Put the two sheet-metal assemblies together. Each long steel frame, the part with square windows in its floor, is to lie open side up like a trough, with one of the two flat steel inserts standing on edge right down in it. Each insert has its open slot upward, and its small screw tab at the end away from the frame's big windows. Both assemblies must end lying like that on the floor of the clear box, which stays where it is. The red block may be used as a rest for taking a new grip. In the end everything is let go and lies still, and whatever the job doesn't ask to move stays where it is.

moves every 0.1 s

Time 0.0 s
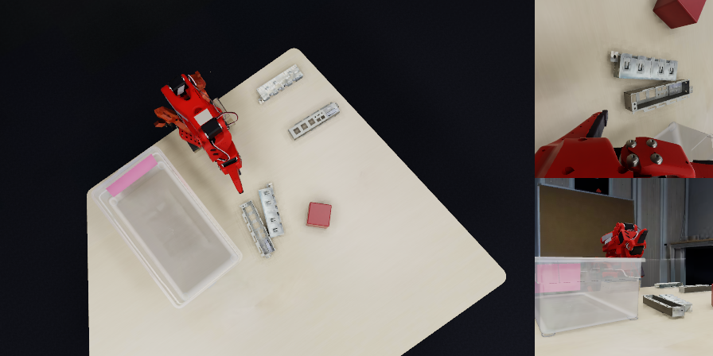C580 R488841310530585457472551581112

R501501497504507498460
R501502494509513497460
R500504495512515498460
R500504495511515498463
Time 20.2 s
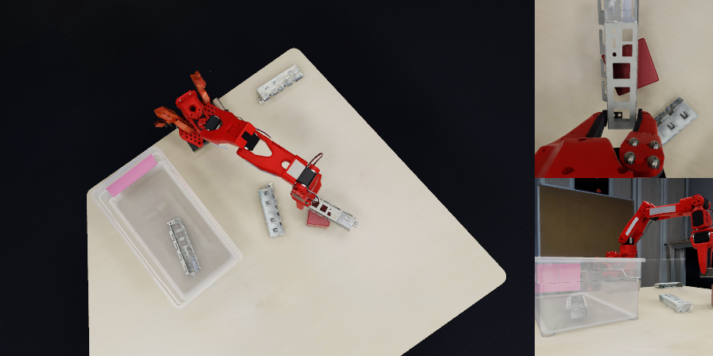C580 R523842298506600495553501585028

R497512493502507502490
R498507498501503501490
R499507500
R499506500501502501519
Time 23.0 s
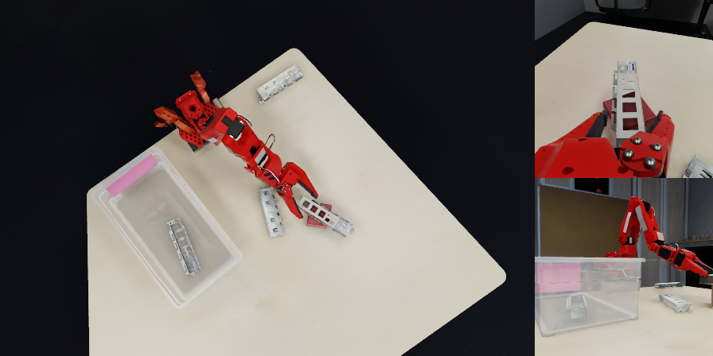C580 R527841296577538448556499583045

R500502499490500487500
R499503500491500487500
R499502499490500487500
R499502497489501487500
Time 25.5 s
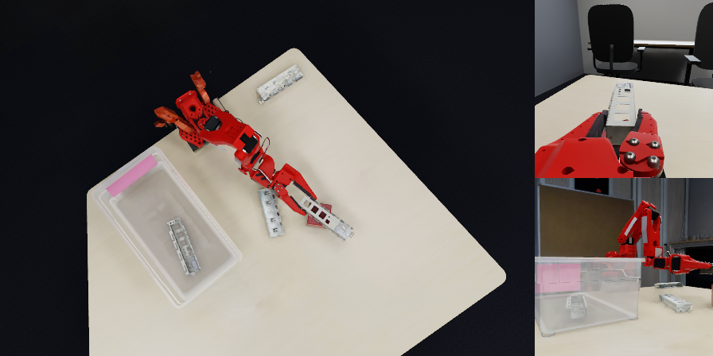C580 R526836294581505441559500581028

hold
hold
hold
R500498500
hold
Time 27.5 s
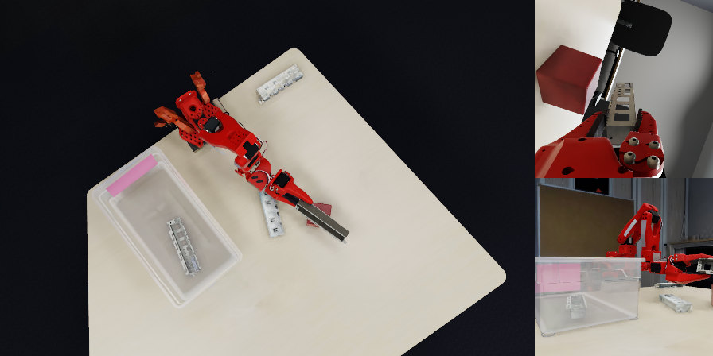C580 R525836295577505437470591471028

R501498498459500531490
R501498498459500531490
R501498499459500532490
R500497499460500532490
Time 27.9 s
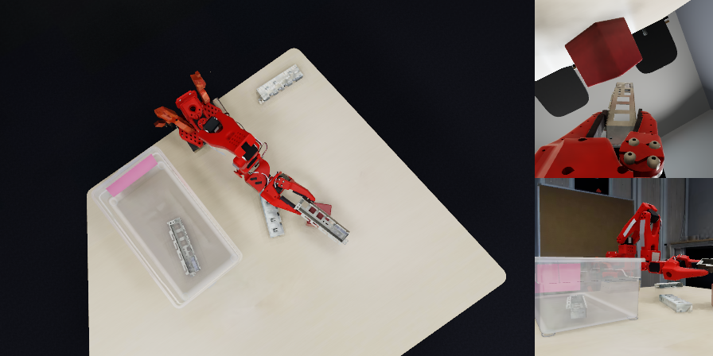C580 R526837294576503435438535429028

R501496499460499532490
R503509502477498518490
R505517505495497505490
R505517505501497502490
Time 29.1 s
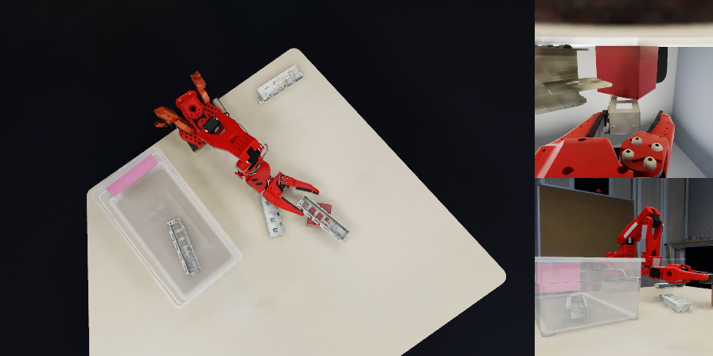C580 R526842295577504436436500423045

R503499501
R497500497502502502500
R494500493505504506500
R494501494506503507500
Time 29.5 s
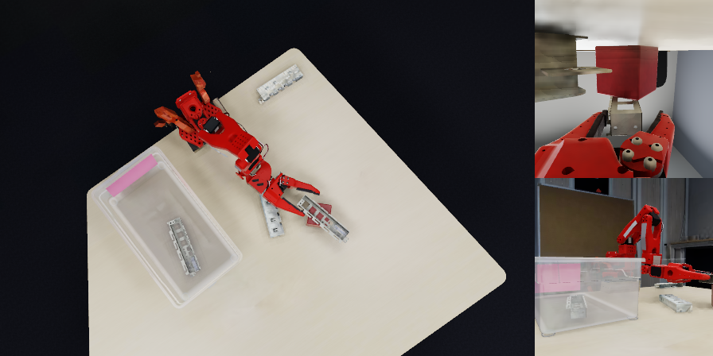C580 R526842294576509436435500424045

R495500497507502509500
R497503500511501514500
R497502501512500515500
R497500501512500514500
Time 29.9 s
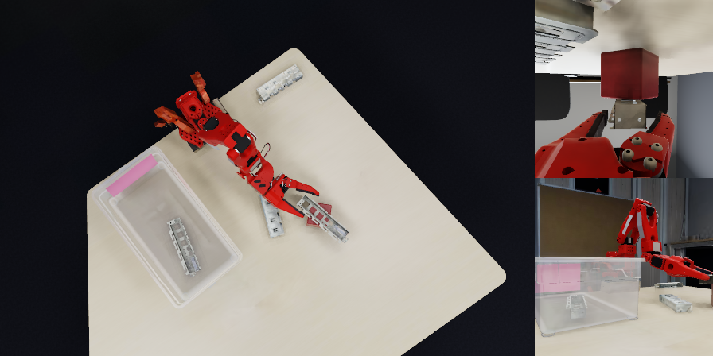C580 R526843294572532438435499424045

R498500501511500514500
R499499501510499514500
R498499501511500514500
R499498500511500514500
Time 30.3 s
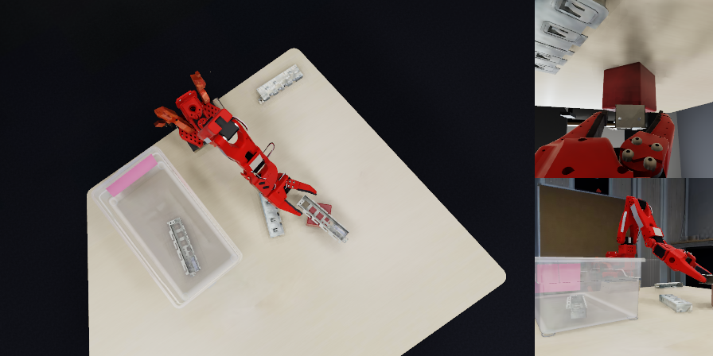C580 R524845295562558447436498423045

R500497499510500513500
R499498500511500513500
R499500501511500514500
R499501501511499515500
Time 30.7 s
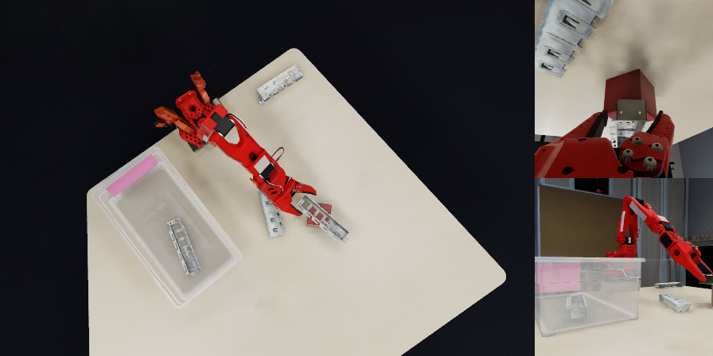C580 R524844295548577458436498423045

R498501502512499515500
R498501502512499515500
R499502502512499515500
R499502502512499514500
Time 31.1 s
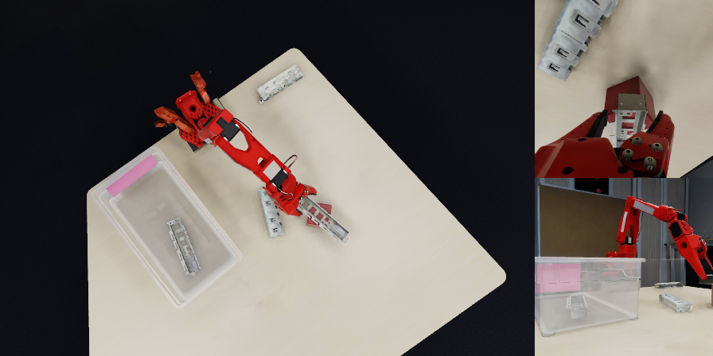C580 R524844295532591473437498422045

R499501503512499514500
R499501504512499515500
R500502504512499515500
R500502504512500514500
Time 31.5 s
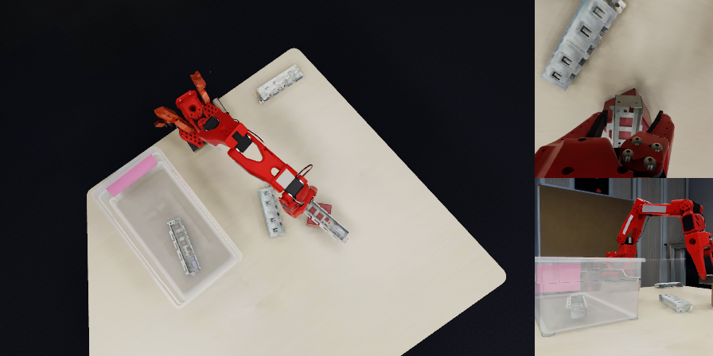C580 R523844297512599489438499421045

R500502503507500509500
R500502501502500503500
R499502501
R499502502
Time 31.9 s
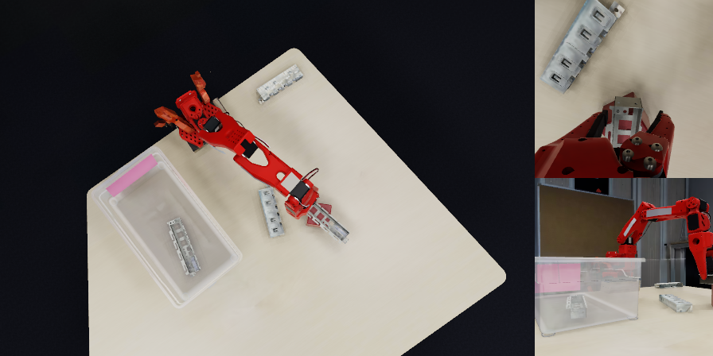C580 R524844297508599493439499421045

R499501502
R499502502
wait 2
R500500502501505501500
R501500504502511501500
R501501504502508501463
R500501502501502501463
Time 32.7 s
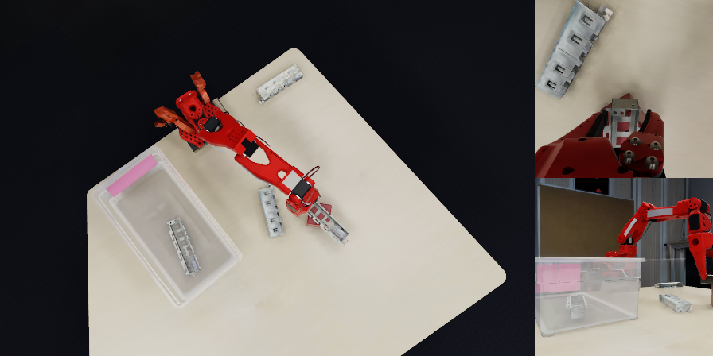C580 R524844298507600494433500426033

R499501501501501501474
R499501501501501501479
R499501501501501501479
R499501501501501501479
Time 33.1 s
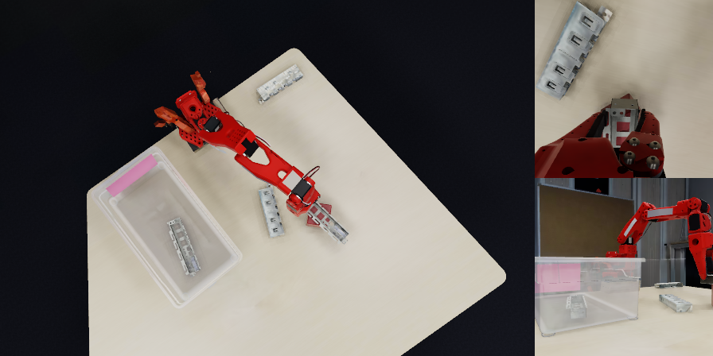C580 R524844298507600494433500426030

R500486500499501498490
R500471499497500496490
R501478499497500496490
R504486496496500495490
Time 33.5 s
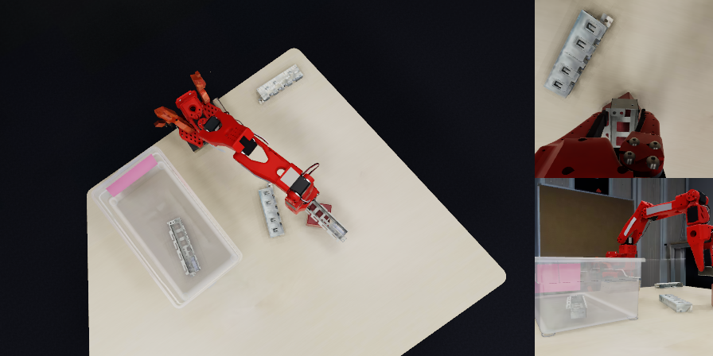C580 R523839299506600495432500426030

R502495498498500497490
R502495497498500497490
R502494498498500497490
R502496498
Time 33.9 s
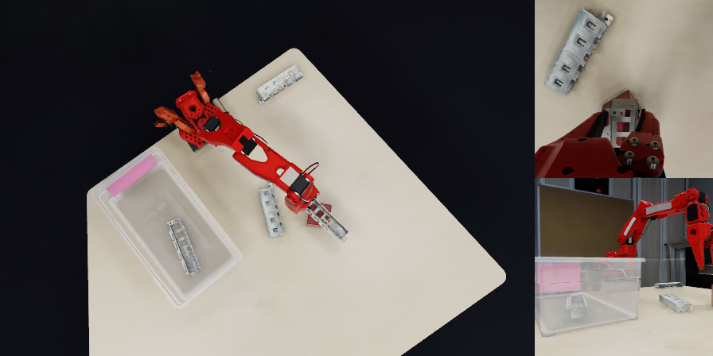C580 R523839299507600494432501426030

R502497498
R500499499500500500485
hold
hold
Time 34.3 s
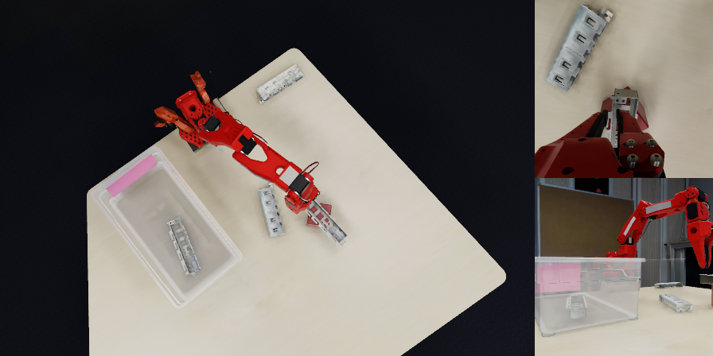C580 R524838298509599493432501426008

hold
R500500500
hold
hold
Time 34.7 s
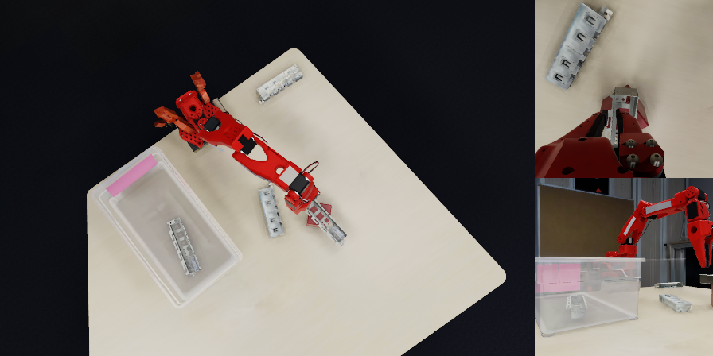C580 R524837298510599492432501426007

hold
hold
R500500500500500500538
R500500500500500500538
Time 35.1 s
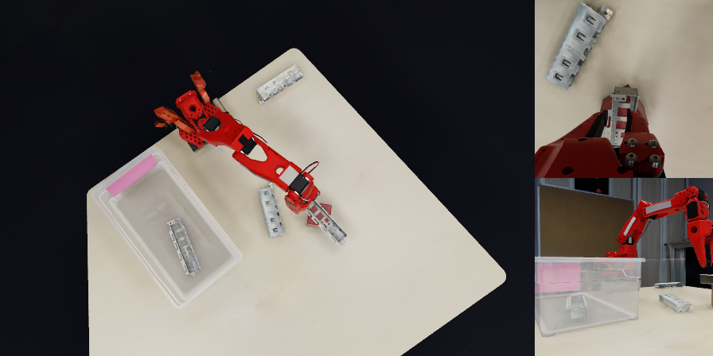C580 R524837298510599492432501426027

R497503499502506502528
R494507498504512504510
R495516498504509505500
R497523498504503504500
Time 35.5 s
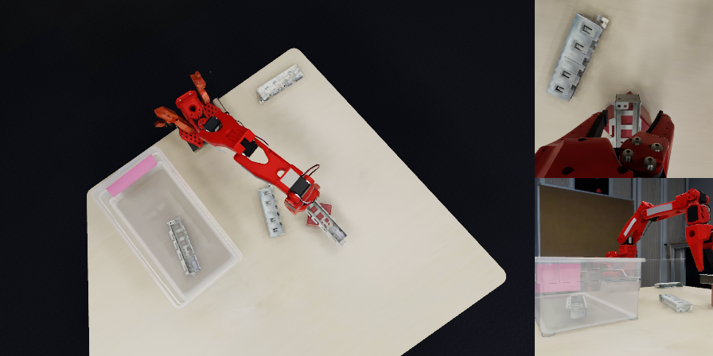C580 R523840299505600496426501432045

R501518502502500502500
R505512505
R504507505
R503504504501500502500
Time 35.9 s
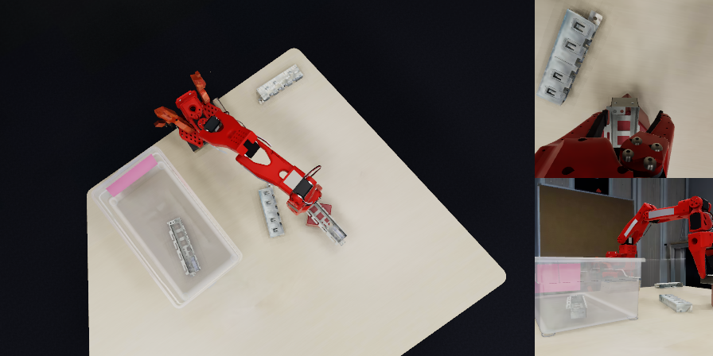C580 R524844299505600496426501433045

R500504503501500502463
R500503502501500501463
R501501501500500500474
R500502501500500500480
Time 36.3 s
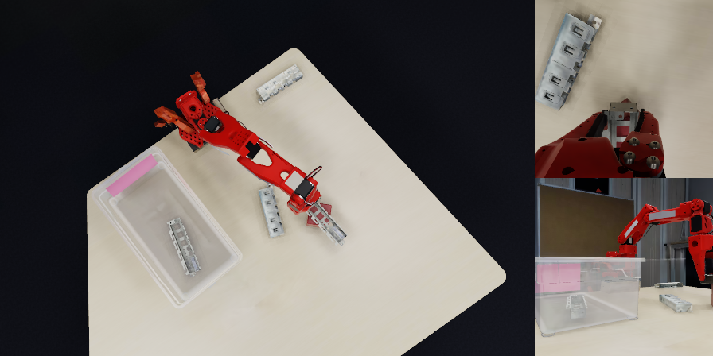C580 R524845299503600497426501433030

R500501501500500500480
R500501501500500500480
R500497501
R500492501499500499490
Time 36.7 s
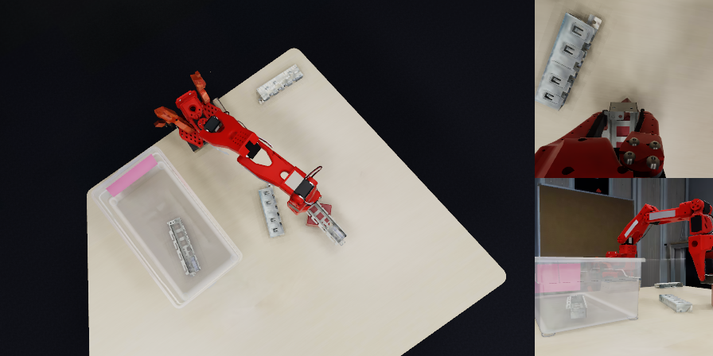C580 R524845299503600497426501433030

R500484500498500497490
R501476500497500496490
R501482499497500497490
R500493499
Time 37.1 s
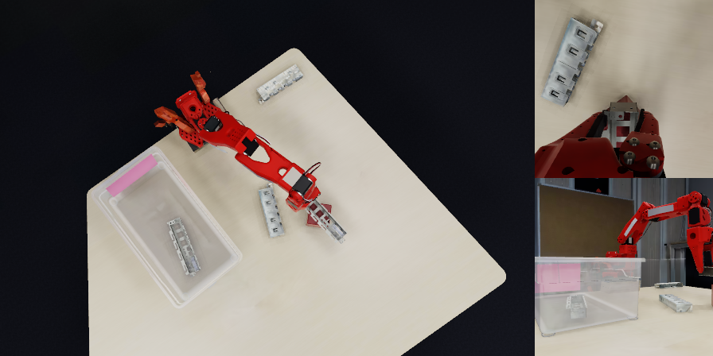C580 R524840300504600497426501433030

R501495498
R501495499
R501496499
R501496499
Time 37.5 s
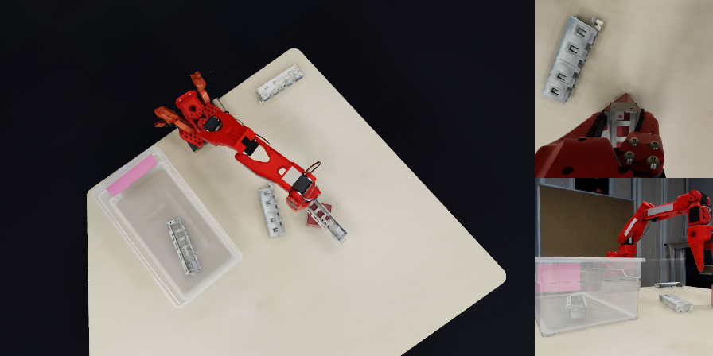C580 R524839300505600496426501433030

R500498499
hold
hold
hold
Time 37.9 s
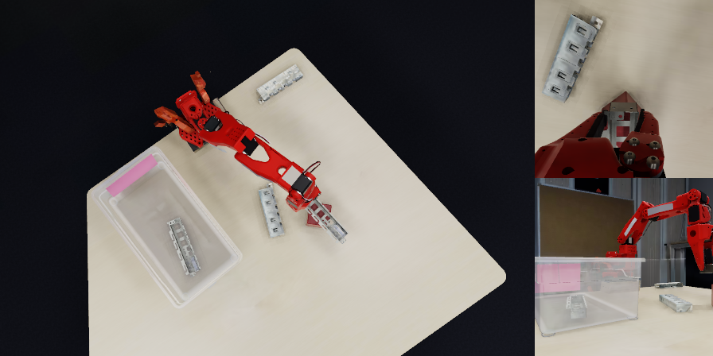C580 R524839300506600495426501433030

hold
R488481500498501497490
R476463501496503495490
R471467493495505495490
R468482487498506499490
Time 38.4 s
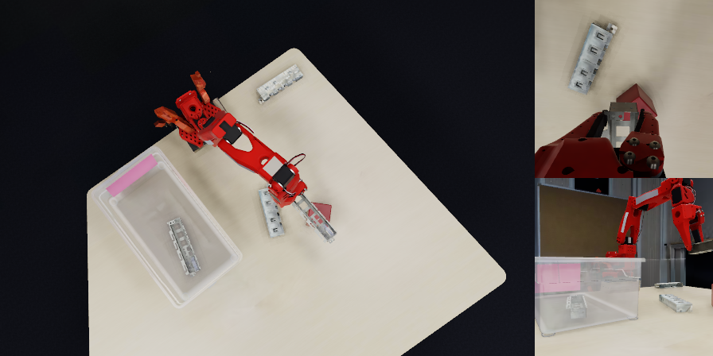C580 R516827299512599489423502436030

R467490486500507502490
R467493486500508502490
R466497486501508502490
R465499486501508502490
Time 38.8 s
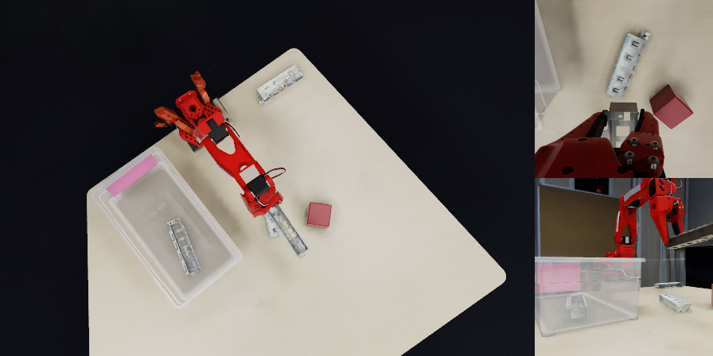C580 R503824293509599488416500445030

R464500487501508502490
R463501490501509502490
R464501491501509502490
R464501494501509502490
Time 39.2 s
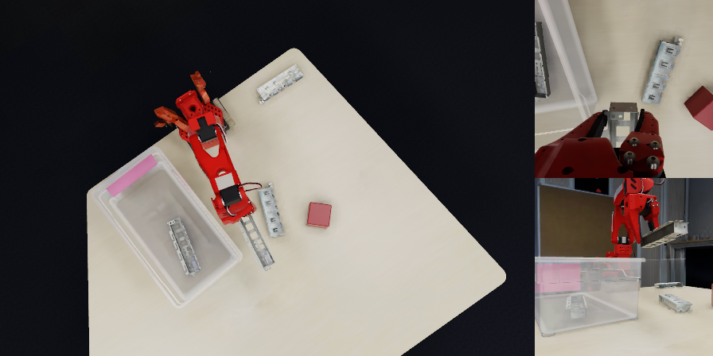C580 R488824289505599488410499456030

R463501497502509502490
R463501499502509502490
R463501502502509501490
R462501505502509501490
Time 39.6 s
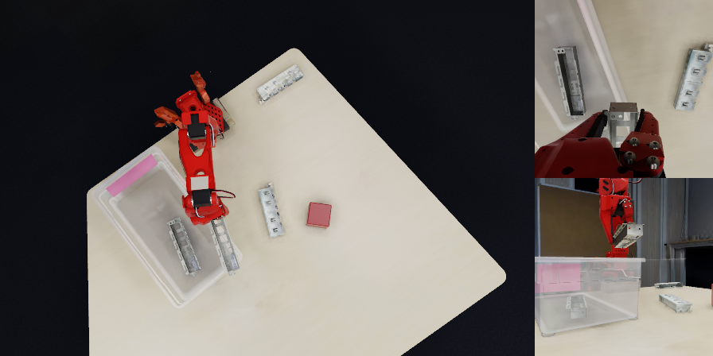C580 R474824288501599489405498467030

R463501507502509501490
R465502510502509501490
R465503512503510501490
R465503513502510500490
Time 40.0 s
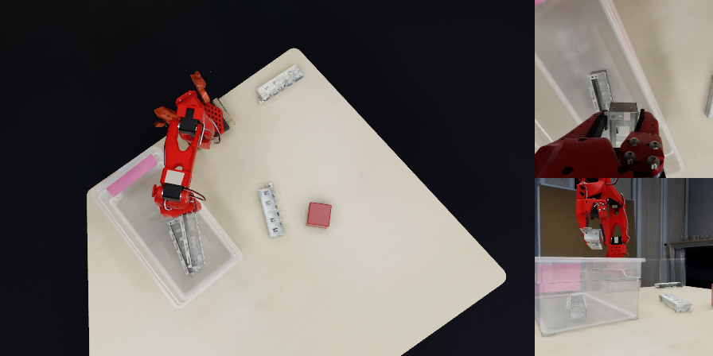C580 R459825292499600492402497480030

R468508515502507500490
R470513517503505500490
R471515516502505500490
R475521514502502500490
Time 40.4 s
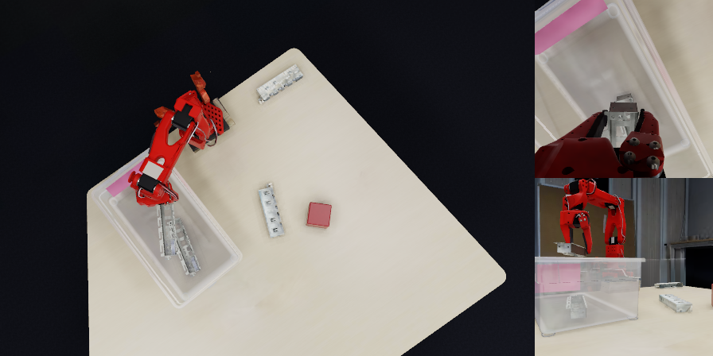C580 R447830298498600494401497487030

R479528513502498500490
R482531512503497499490
R489520508503498498490
R491522508503497498490
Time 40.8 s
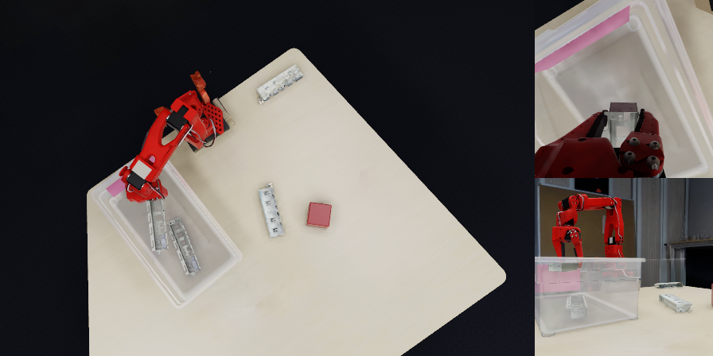C580 R441838301497600494402496483030

R488530508502495499490
R488536511503495498490
R491535508503496498490
R495535507502498498490
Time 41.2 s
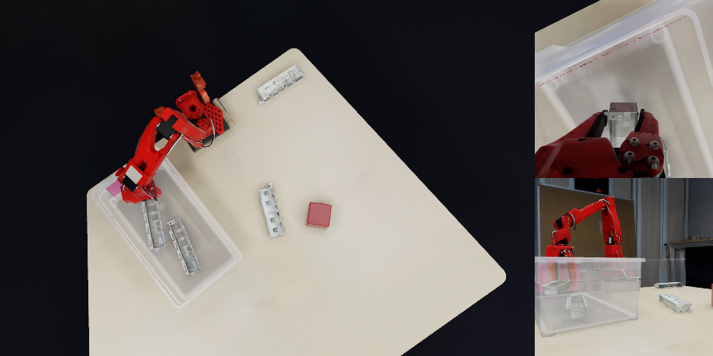C580 R436851303496600495403495477030

R499525506
R502515505502499498490
R501508503
R501507503
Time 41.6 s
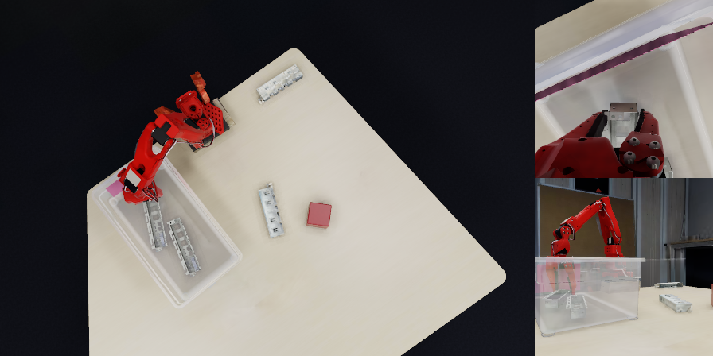C580 R436856304497600496403496476030

R501505503501500499517
R501503503501500499517
R501503502501499499514
R501503503
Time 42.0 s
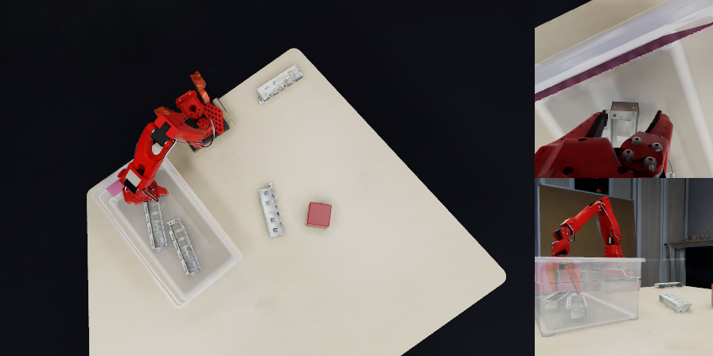C580 R436856304497600496403496476044

R501503503
R501502502
R501502502
R497500500
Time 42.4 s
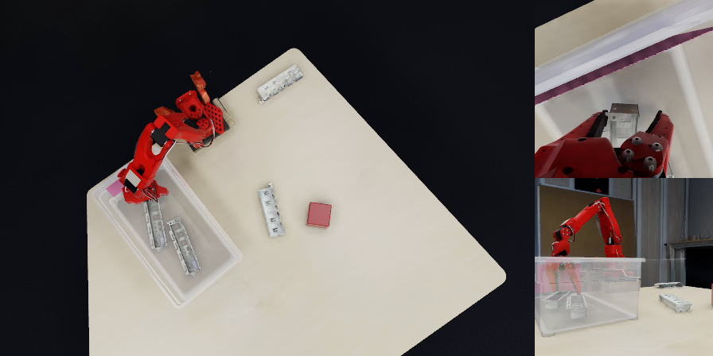C580 R436857304498600496403497475045

R492497498
R494478498
R495458497498501502500
R504445497496501504500
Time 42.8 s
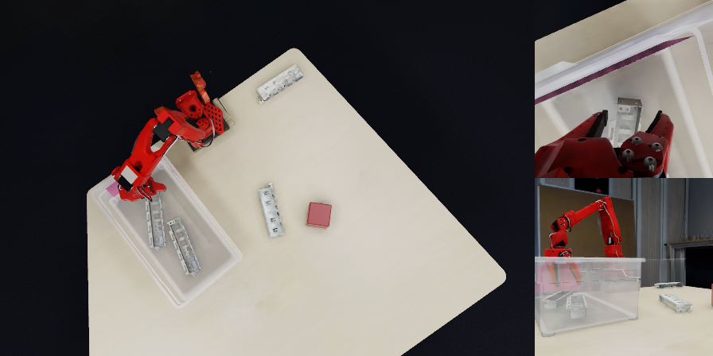C580 R436848306501600499403501476045

R514442499496502503500
R524446495496498503500
R530451490496493503500
R519471492497495502500
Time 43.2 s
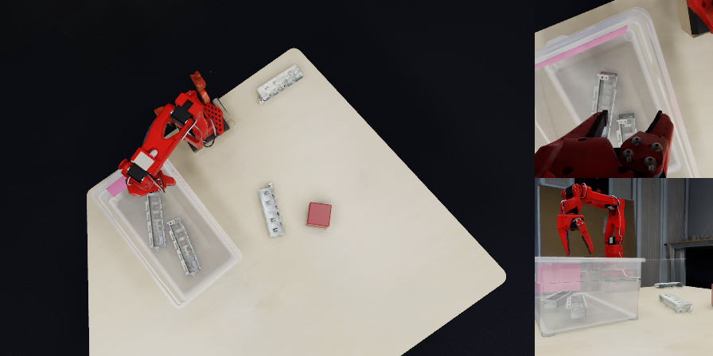C580 R444829304499600497404498471045

R505489495497499502500
R500497498
R500497498
R500497498
R500497498
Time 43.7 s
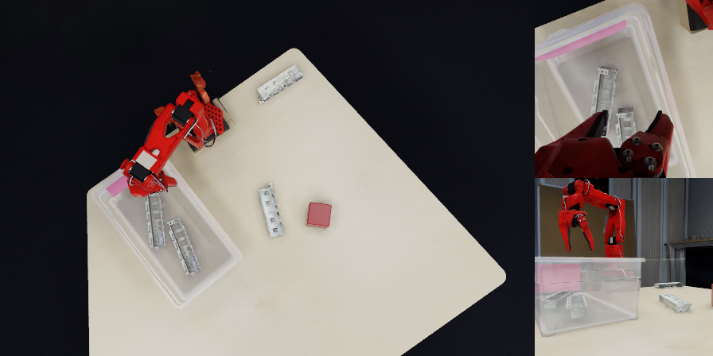C580 R445827304498600496404497471045

R501498498
R501498499
hold
hold
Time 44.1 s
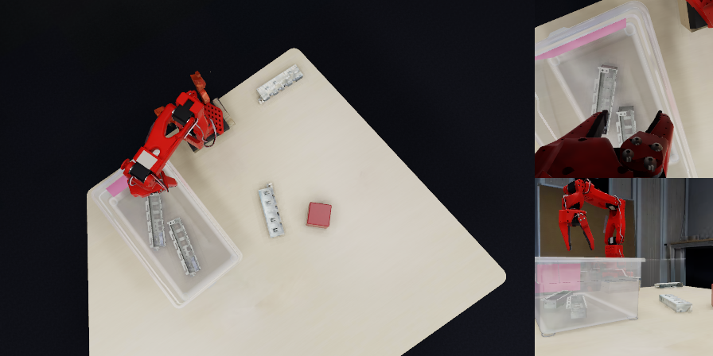C580 R445827303498600496404497471045

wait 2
R515502500500494500507
R530505500501488499507
R534507501501486499505
R534505499501485499500
